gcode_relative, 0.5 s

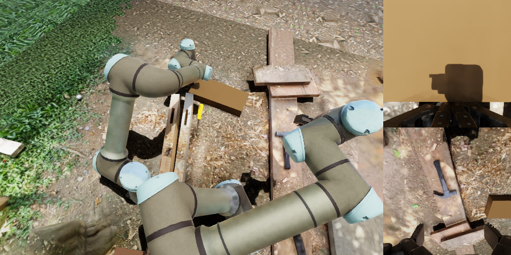R 376 -303 431, 49 1 -87, -2 100 0, 87. L 695 320 32, -1 -9 -100, -100 2 1, 0. Camera -155 -88 1074, 47 23 -85, 43 -90 0

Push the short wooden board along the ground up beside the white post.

T1 G91 G1 X0.0 Y0.0 Z0.0 A0.0 B0.0 C0.0 S87.6
T2 G91 G1 X-1.2 Y-11.3 Z13.9 A0.0 B0.0 C0.0 S0.0
